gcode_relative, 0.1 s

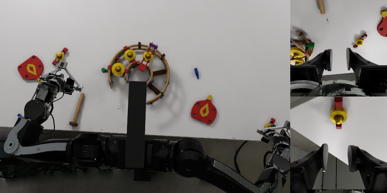R 136 -539 106, 60 -23 -77, 37 93 0, 37. L 274 313 148, 45 -9 -89, 21 98 1, 30. Camera 10 -17 1560, 15 1 -99, 7 -100 0

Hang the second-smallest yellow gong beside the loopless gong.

T1 G91 G1 X-1.2 Y-1.0 Z-12.0 A0.0 B0.0 C0.0 S38.0
T2 G91 G1 X0.0 Y0.0 Z0.0 A0.0 B0.0 C0.0 S31.7
